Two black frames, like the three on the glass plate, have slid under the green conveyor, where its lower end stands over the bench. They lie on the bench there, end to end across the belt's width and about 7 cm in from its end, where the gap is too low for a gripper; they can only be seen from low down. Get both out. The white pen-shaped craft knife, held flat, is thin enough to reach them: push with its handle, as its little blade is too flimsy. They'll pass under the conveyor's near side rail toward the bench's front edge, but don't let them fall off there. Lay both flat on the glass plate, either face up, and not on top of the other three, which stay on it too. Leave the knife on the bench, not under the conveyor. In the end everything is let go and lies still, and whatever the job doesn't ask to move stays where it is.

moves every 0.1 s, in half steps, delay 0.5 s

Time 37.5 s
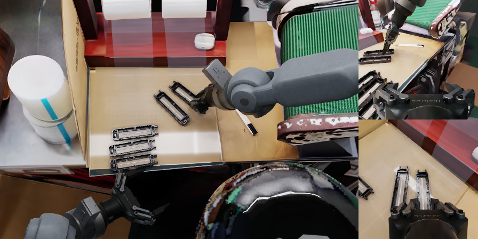C567 R508787385462585536569501572031e613672351 L489775323572546552558500419102e423723197

R500500500500500500516
R500500500500500500506
hold
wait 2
R506470495
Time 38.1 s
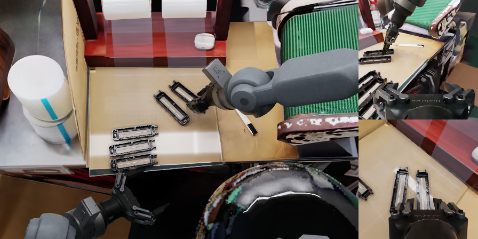C567 R508787386462585536569501572045e613672351 L489775323572546552558500419102e423723197

R512440489
R535412475500500500529
R555404456500500500529
R558416453502500501539
R547432456499498502524
R534456471500500500521
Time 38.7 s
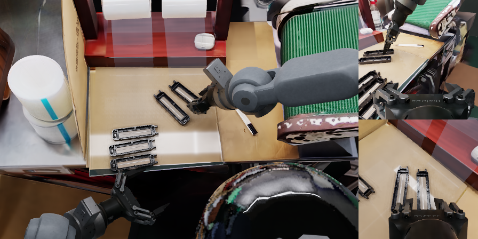C567 R509784385462586535569501572048e615671350 L489775323572546552558500419102e423723197

R522468484500500500511
R510486488500500500506
R503494497
hold
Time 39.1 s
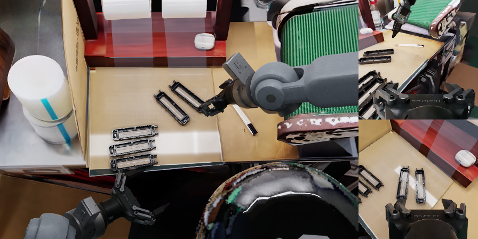C567 R518769378462585536570501572081e627664342 L489775323572546552558500419102e423723197

hold
hold
hold
hold
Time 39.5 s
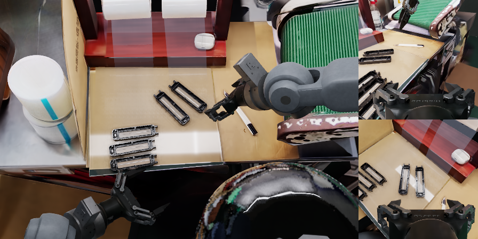C567 R523763374462586535569501572102e634661336 L489775323572546552558500419102e423723197

hold
hold
hold
hold
